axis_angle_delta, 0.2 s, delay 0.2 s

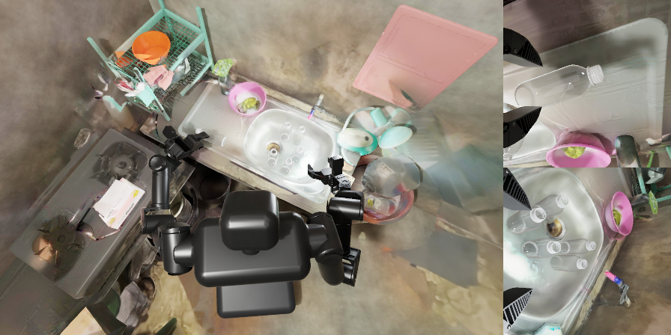R 371 -331 167, 78 24 -58, 27 -96 -4, 94. L 554 209 85, 50 -44 -75, 47 -59 66, 54. Camera -33 -3 1311, 32 -2 -95, -7 -100 -1

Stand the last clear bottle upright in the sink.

left position: 3.5 4.0 -0.8; rotation: -0.40 0.53 0.74 10.9; gripper: 5.3
